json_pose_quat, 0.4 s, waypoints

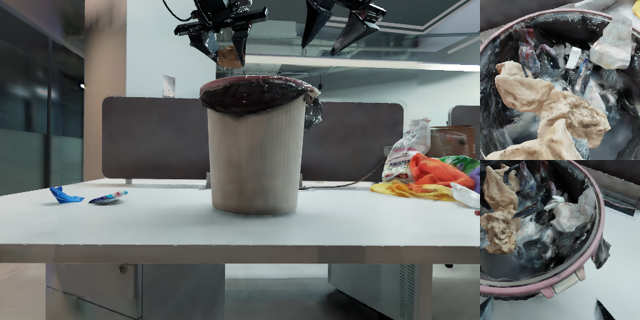R 430 -149 320, 70 37 -61, 47 -88 0, 68. L 460 17 301, 77 -27 -58, -33 -94 -1, 39. Camera -47 -18 112, 100 3 -1, 3 -100 2
{"right": {"position": [0.430, -0.149, 0.320], "rotation": [0.108, -0.869, -0.218, -0.431], "gripper": 0.068}, "left": {"position": [0.460, 0.017, 0.301], "rotation": [0.074, 0.876, -0.152, 0.451], "gripper": 0.039}}

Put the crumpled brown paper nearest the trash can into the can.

{"right": {"position": [0.411, -0.189, 0.332], "rotation": [0.112, -0.850, -0.199, -0.475]}, "left": {"position": [0.544, -0.028, 0.274], "rotation": [0.068, 0.861, -0.128, 0.488], "gripper": 0.000}}
